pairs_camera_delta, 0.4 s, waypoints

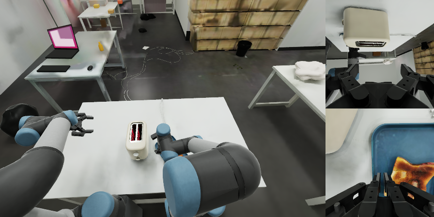R 6 300 949, 1 66 75, 84 -42 35, 8. L -417 93 812, 86 7 51, -28 -77 58, 85. Camera 973, -1 -66 -75

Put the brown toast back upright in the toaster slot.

R: position x=+0 y=+9 z=+15 rotation rx=+0.1 ry=+0.0 rz=+0.0 grip=+1 | L: position x=+0 y=+0 z=+0 grip=+1
